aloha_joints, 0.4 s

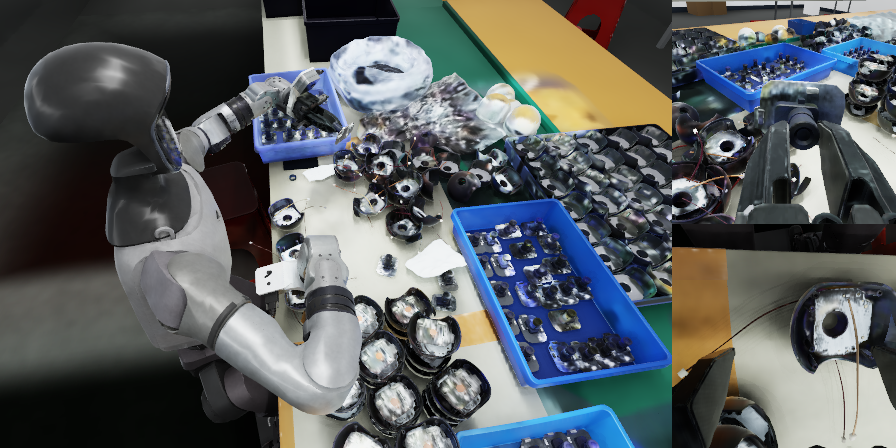R joints -70 -61 72 -33 -5 -6 71, 157 -69 79, -16 17 -97, 17 98 14, 80. L joints -30 64 7 30 -49 13 -80, 323 234 212, 52 -84 -12, -84 -53 6, 15. Camera 105 -407 697, 21 61 -77, 94 -33 0
[-0.518, 1.123, 0.120, 0.532, -0.857, 0.232, -1.391, 0.19, -1.220, -1.073, 1.257, -0.580, -0.085, -0.113, 1.245, 0.99]

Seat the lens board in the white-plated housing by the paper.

[-0.377, 1.019, 0.388, 0.385, -1.108, 0.080, -1.369, 0.00, -1.220, -1.073, 1.257, -0.580, -0.085, -0.113, 1.245, 1.00]
